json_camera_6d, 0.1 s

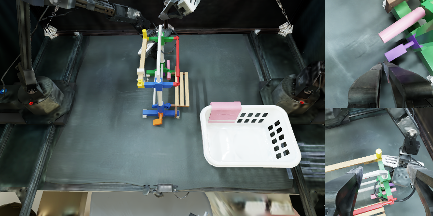R 8 -296 580, -76 13 64, 26 -84 47, 59. L -7 -210 877, 48 63 61, -49 77 -42, 0. Camera 674, -2 -50 -87
{"right": {"position": [0.008, -0.296, 0.580], "rotation": [-0.604, -0.520, -0.604, 0.255, -0.844, 0.471], "gripper": 0.059}, "left": {"position": [-0.007, -0.210, 0.877], "rotation": [0.729, 0.098, -0.678, -0.489, 0.767, -0.415], "gripper": 0.000}}

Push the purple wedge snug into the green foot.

{"right": {"position": [0.008, -0.296, 0.580], "rotation": [-0.603, -0.521, -0.603, 0.256, -0.843, 0.472], "gripper": 0.060}, "left": {"position": [-0.003, -0.210, 0.867], "rotation": [0.718, 0.101, -0.689, -0.495, 0.769, -0.404], "gripper": 0.000}}
